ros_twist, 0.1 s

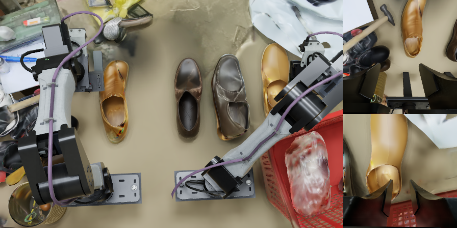R 296 -434 93, 49 6 -87, -1 -100 -7, 37. L 272 191 252, 33 0 -94, -1 -100 0, 87. Camera -80 -31 1245, 26 -1 -97, -5 -100 0

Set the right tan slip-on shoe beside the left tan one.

right_twist: {linear: {x: -0.014, y: 0.026, z: -0.113}, angular: {x: 0.07, y: 0.05, z: 0.00}}
right_gripper: {position: 0.037}
left_twist: {linear: {x: 0.000, y: 0.000, z: 0.000}, angular: {x: 0.00, y: 0.00, z: 0.00}}
left_gripper: {position: 0.087}
